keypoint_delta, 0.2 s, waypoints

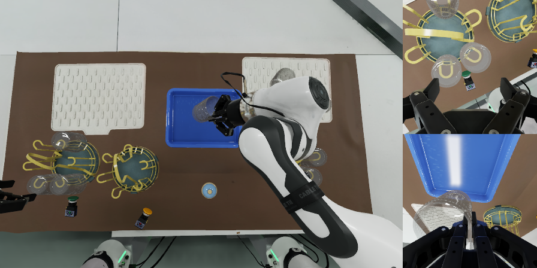R 49 645 127, -53 84 2, 8 8 -99, 8. L -516 597 -100, 18 98 -3, 89 -18 -41, 88. Camera 856, 2 99 12, 100 -2 0

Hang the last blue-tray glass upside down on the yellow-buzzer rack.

R495495474471476499468477515 L522492536540467496545507480
